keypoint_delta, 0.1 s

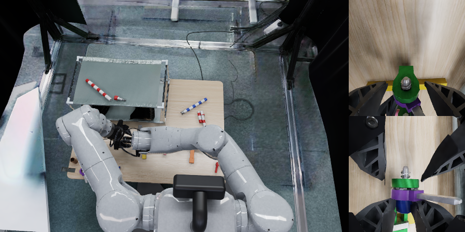R -185 1247 382, -26 92 29, 7 -28 96, 21. L -222 1249 387, 49 87 -4, 7 0 100, 49. Camera 1304, 0 92 38, 100 0 0

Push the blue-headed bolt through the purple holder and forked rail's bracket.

R500500500501497512499504488 L486476501501500505500500496
